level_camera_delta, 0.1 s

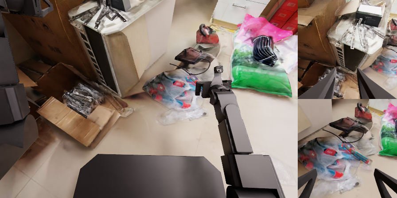R 298 504 386, 9 53 84, 99 -14 -2, 99. L -311 208 441, 12 57 81, 99 1 -15, 36. Base. Camera 888, 2 86 51, 100 -2 0

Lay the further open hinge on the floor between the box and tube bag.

L500500500500500500501 B503509489
